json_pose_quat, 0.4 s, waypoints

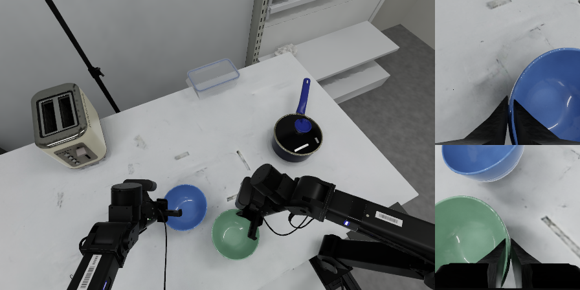R 216 -108 82, 22 52 -83, 68 -69 -25, 6. L 336 74 81, 31 -46 -83, -54 -81 25, 6. Camera 118 16 763, 42 -21 -88, -45 -90 0
{"right": {"position": [0.216, -0.108, 0.082], "rotation": [0.215, -0.897, -0.332, -0.199], "gripper": 0.006}, "left": {"position": [0.336, 0.074, 0.081], "rotation": [0.193, 0.924, -0.245, 0.219], "gripper": 0.006}}

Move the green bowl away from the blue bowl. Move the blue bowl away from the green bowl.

{"right": {"position": [0.237, -0.217, 0.082], "rotation": [0.170, -0.944, -0.152, -0.238], "gripper": 0.000}, "left": {"position": [0.287, 0.191, 0.082], "rotation": [0.167, 0.945, -0.142, 0.242], "gripper": 0.000}}
